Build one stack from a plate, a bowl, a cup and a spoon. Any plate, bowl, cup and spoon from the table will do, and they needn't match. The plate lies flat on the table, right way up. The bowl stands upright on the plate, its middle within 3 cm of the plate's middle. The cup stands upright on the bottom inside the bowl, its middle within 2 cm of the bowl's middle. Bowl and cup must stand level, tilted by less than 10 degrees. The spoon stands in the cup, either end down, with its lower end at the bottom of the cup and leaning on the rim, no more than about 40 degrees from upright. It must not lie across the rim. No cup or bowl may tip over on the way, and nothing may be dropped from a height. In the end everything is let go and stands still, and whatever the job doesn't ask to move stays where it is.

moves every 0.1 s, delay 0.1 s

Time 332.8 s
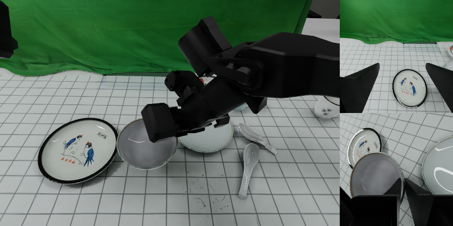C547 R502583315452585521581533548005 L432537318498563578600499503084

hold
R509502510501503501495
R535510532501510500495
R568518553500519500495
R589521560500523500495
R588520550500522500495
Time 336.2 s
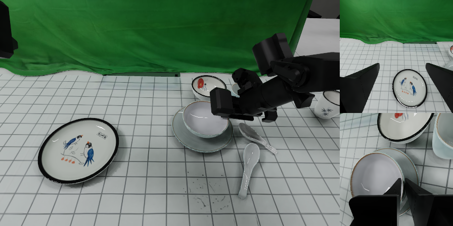C547 R540597339462585537593533517005 L432537318498563578600499503084

R500506500
R500504500
hold
hold
hold
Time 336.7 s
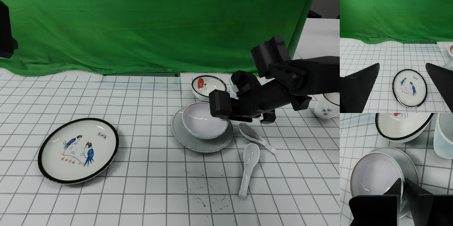C547 R540598339463585537593533517005 L432537318498563578600499503084

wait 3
R501500500500500500540
R500499499500500500540
R502494500500500500540
R504489500500500500540
R506487500500500500535
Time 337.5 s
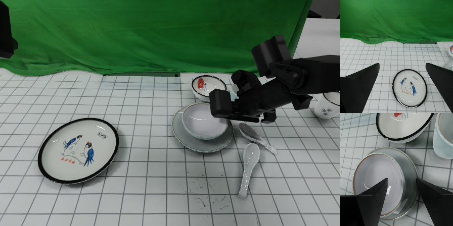C547 R541596339462585537593534517062 L432537318498563578600499503084

R506487500500500500523
R505487501
R504487501
R505487501
R505487500
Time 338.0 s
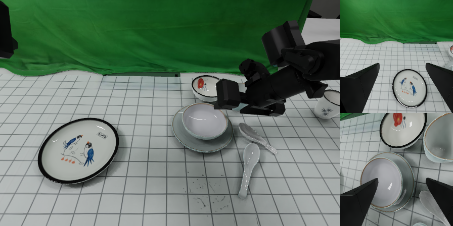C547 R543589340462585537593534517086 L432537318498563578600499503084

R504487500
R505487500
R505487500
R505487500
R505487501
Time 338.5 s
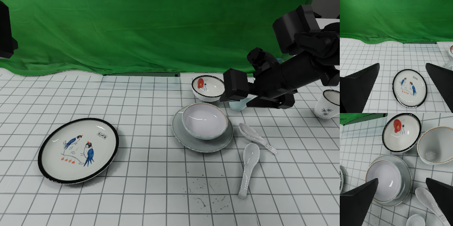C547 R545583340462585537593534517086 L432537318498563578600499503084

R505487500
R505487501
R505486501
R503492500
R501497500
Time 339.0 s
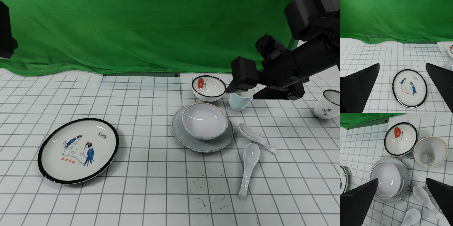C547 R548576340462585537593534517086 L432537318498563578600499503084

hold
hold
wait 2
R503503505503498499500
R506504518511493496500
R512507532519488492500
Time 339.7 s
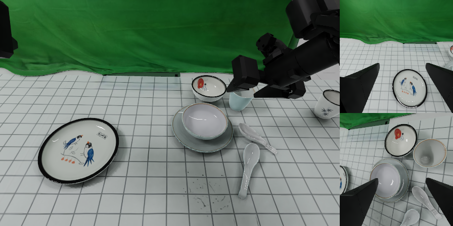C547 R548577343462583540592531523086 L432537318498563578600499503084

R517509540524485489500
R520508540526485487500
R519506533523487488500
R513504521515492491500
R505502508506497496500
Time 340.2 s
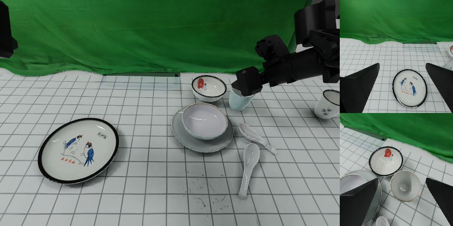C547 R557581360464571561586500550086 L432537318498563578600499503084

hold
hold
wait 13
R500505501
R500510500
R501508500
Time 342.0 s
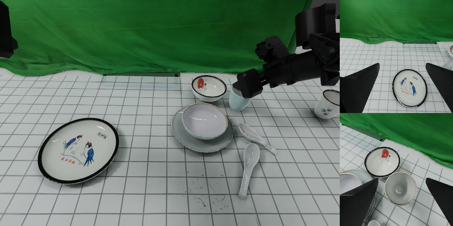C547 R557583360464570562586499551086 L432537318498563578600499503084

R500507500
R500508501
R500508500
R500508500
R500506500
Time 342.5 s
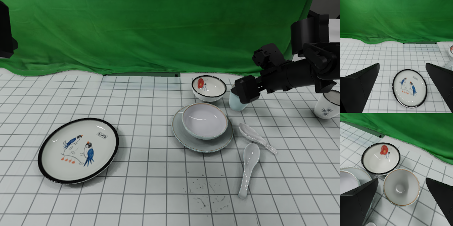C547 R557587360464570561586499551086 L432537318498563578600499503084

R499506500
R499506500
R501506500
R500505500
R501504500
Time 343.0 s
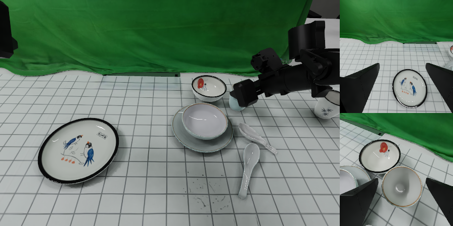C547 R557590360464570561586499551086 L432537318498563578600499503084

R499505500
R499505500
R500504500
R500503500
R500503500
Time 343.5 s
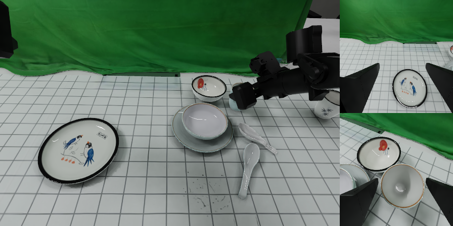C547 R557592360464570562586499551086 L432537318498563578600499503084

R500504501
R500505500
R500504500
R500503500
hold
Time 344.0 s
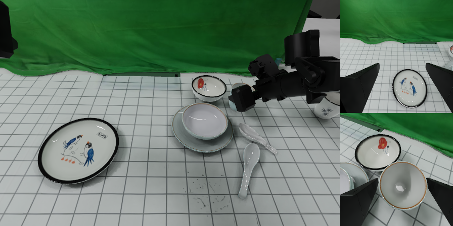C547 R557594360464570561586499551086 L432537318498563578600499503084

hold
hold
hold
R500500500500500500460
R500500500500500500460
R500500500500500500460
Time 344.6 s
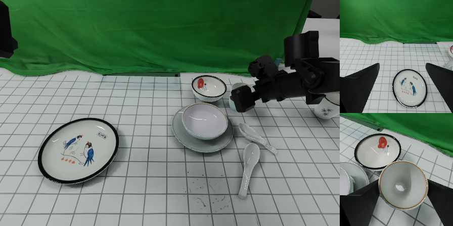C547 R557594360464570561586499551066 L432537318498563578600499503084

R499500500500499500460
R500499500500500500460
R501500500500500500460
R500495500
R500489500
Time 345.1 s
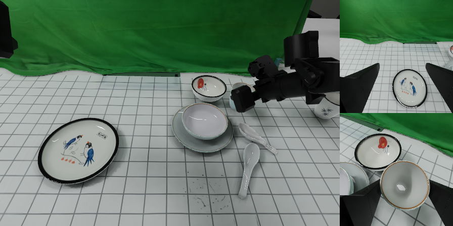C547 R557594360464571561586500551066 L432537318498563578600499503084

R499484500
R500483501
R500484500
R501484500
R500483500
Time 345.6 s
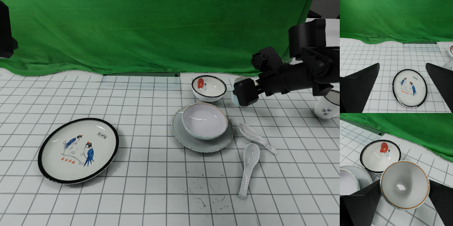C547 R557587360464571561586500551066 L432537318498563578600499503084

R500483501
R500483500
R500483500
R499484500
R500484500
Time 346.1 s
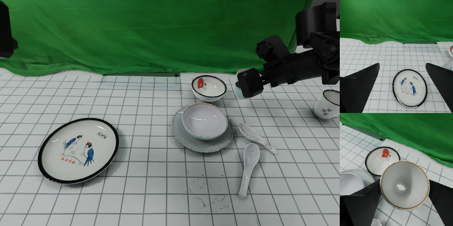C547 R557580360464571561586500551066 L432537318498563578600499503084

R500489500
R500495500
hold
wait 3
R489499495501498500490
R462499479501495500490
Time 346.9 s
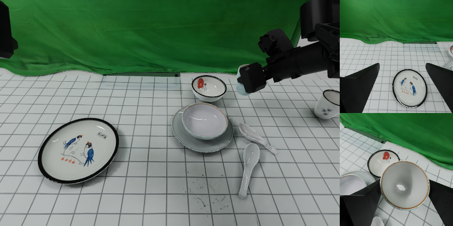C547 R556577359464571561586499551066 L432537318498563578600499503084

R435499459500491500490
R425500444499488501490
R435502444500489501490
R459501459500493500490
R483500481500497500490
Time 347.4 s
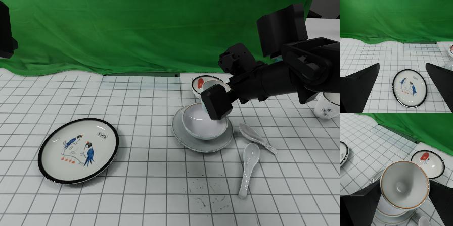C547 R526577336453570554576500566066 L432537318498563578600499503084

R499500497
hold
hold
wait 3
R500505500
R500510501
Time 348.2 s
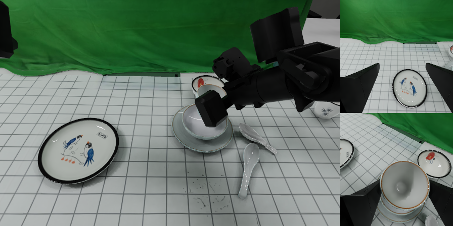C547 R526578336454570554576499565066 L432537318498563578600499503084

R500508500
R499507500
R500508500
R500509500
R500508500
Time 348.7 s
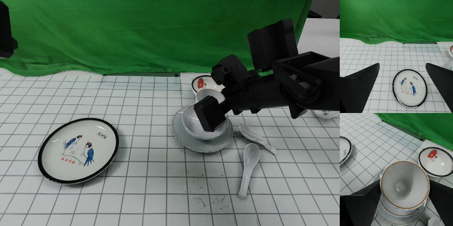C547 R526582336454570554576499565066 L432537318498563578600499503084

R499507500
R500508500
R499506500
R500505501
R499505500
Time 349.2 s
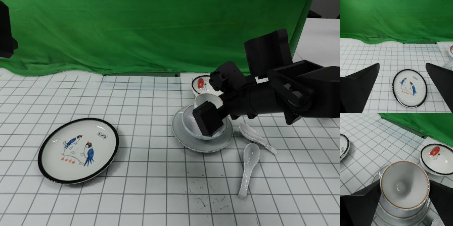C547 R526585336454570554576499565066 L432537318498563578600499503084

R500506500
R500504500
R499504500
R499504500
R500505500
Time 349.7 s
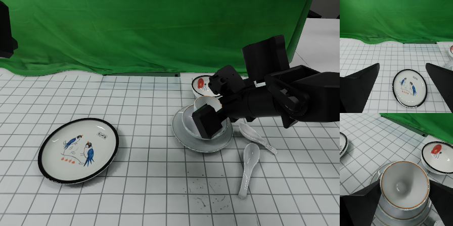C547 R526588336454570554576499565066 L432537318498563578600499503084

R500504500
R500505500
R500505500
R500505500
R500504500
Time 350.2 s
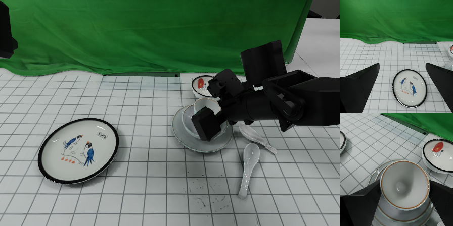C547 R526590336454570554576499565066 L432537318498563578600499503084

R500503500
hold
hold
hold
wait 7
R500500500500500500520
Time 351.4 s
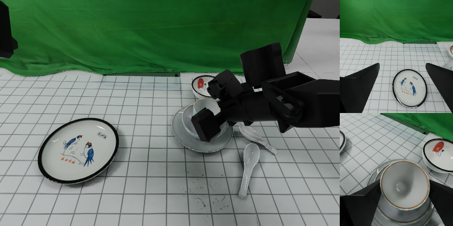C547 R526590336454570555576499565066 L432537318498563578600499503084

R500500500500500500520
R501495500500500500519
R500489500
R500485501
R500485501
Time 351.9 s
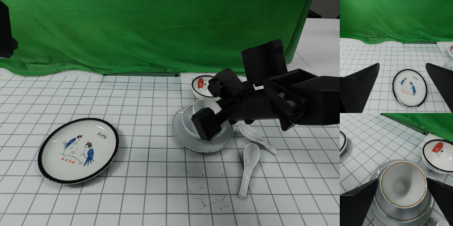C547 R526587336454570554576499565085 L432537318498563578600499503084

R500485500
R500485500
R500485500
R500487500
R500486501
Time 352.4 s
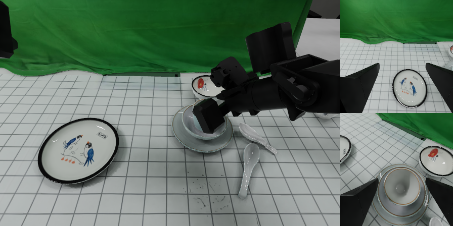C547 R526581336454570554576499565085 L432537318498563578600499503084

R500485501
R500486500
R499485500
R500486500
R500485500
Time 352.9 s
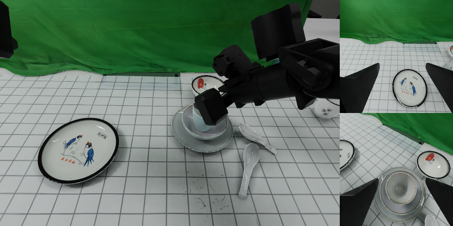C547 R526575336454570554576499565085 L432537318498563578600499503084

R501485501
R500485501
R500491501
R500496500
hold
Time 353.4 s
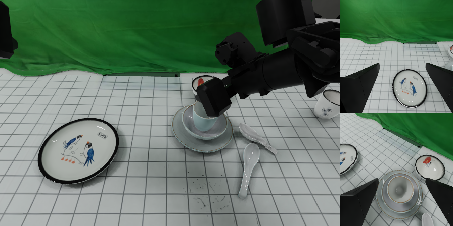C547 R525570336454570554576499565085 L432537318498563578600499503084

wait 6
R500500500499501500500
R501504496497503500500
R503509492494506500500
R502515487491509501500
R504518483488512501500
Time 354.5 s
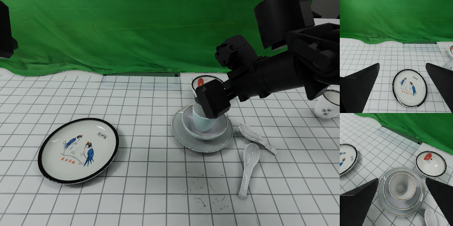C547 R526573333457573553580504559085 L432537318498563578600499503084

R506520479486515501500
R508521476486517500500
R510523474486519500500
R511523472486520499500
R513523471486522498500
